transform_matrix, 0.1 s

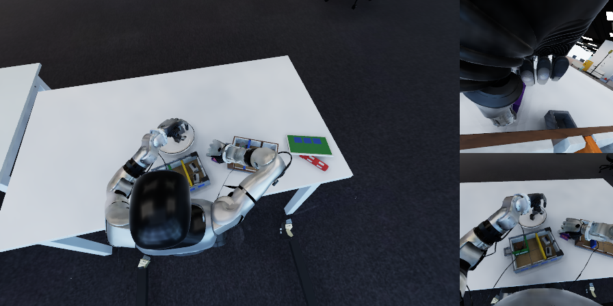R 311 -131 17, 21 -15 -97, -55 -83 1, 40, tips -14 -70 135, -14 -124 133, 0 -81 80, 14 -82 76, 29 -85 72. L 382 -14 119, 2 -54 -84, 95 -24 18, 27, tips -7 73 134, -10 113 132, 0 80 80, 14 84 74, 31 84 74. Camera -142 -125 831, 50 -6 -87, -14 -99 0
right matrix: 0.808 -0.552 0.208 0.311 -0.532 -0.834 -0.145 -0.131 0.254 0.006 -0.967 0.017; gripper: 0.040; thumb: -0.014 -0.070 0.135; index: -0.014 -0.124 0.133; middle: 0.000 -0.081 0.080; ring: 0.014 -0.082 0.076; little: 0.029 -0.085 0.072
left matrix: 0.297 0.955 0.019 0.382 0.806 -0.240 -0.541 -0.014 -0.512 0.176 -0.841 0.119; gripper: 0.027; thumb: -0.007 0.073 0.134; index: -0.010 0.113 0.132; middle: 0.000 0.080 0.080; ring: 0.014 0.084 0.074; little: 0.031 0.084 0.074

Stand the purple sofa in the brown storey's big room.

right matrix: 0.808 -0.551 0.209 0.312 -0.532 -0.834 -0.145 -0.131 0.254 0.006 -0.967 0.017; gripper: 0.000; thumb: -0.014 -0.069 0.135
left matrix: 0.297 0.955 0.019 0.382 0.806 -0.240 -0.541 -0.014 -0.512 0.176 -0.841 0.118; gripper: 0.032; thumb: -0.006 0.073 0.134; index: -0.010 0.112 0.132; middle: 0.000 0.080 0.079
